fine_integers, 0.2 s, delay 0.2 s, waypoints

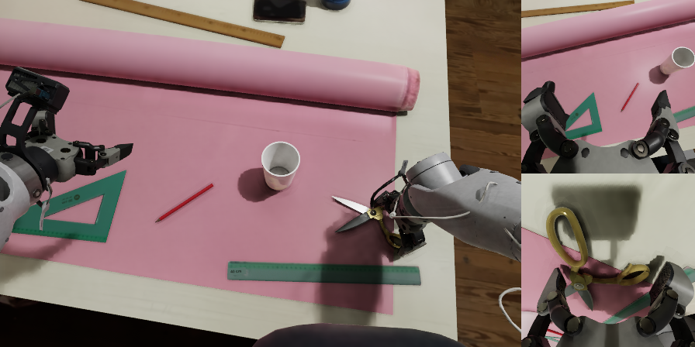R 441 -227 4, 0 0 -100, -88 -48 0, 121. L 458 345 314, 79 -21 -57, -27 -96 -2, 121. Camera 181 52 855, 39 4 -92, 9 -100 0
44080,-22705,383,-26967,16018,-7,12060,45850,34515,31440,26701,-3795,13930,12060

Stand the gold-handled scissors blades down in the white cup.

44095,-22632,455,-26964,16047,-7,11896,45850,34515,31440,26701,-3795,13930,12060
